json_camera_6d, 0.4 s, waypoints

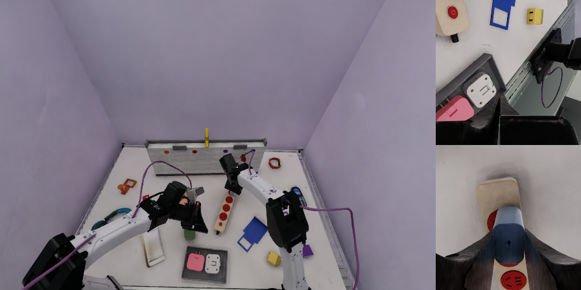R 81 222 924, 16 31 94, 88 39 -28, 28. L -49 322 712, 79 39 47, 59 -27 -76, 0. Camera 880, 3 -69 -72
{"right": {"position": [0.081, 0.222, 0.924], "rotation": [0.455, -0.866, 0.207, 0.876, 0.393, -0.279], "gripper": 0.028}, "left": {"position": [-0.049, 0.322, 0.712], "rotation": [0.174, -0.879, 0.444, 0.589, -0.268, -0.762], "gripper": 0.000}}

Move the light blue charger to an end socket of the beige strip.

{"right": {"position": [0.089, 0.234, 0.911], "rotation": [0.464, -0.857, 0.224, 0.864, 0.381, -0.329], "gripper": 0.000}, "left": {"position": [-0.049, 0.322, 0.712], "rotation": [0.183, -0.876, 0.446, 0.584, -0.268, -0.766], "gripper": 0.000}}
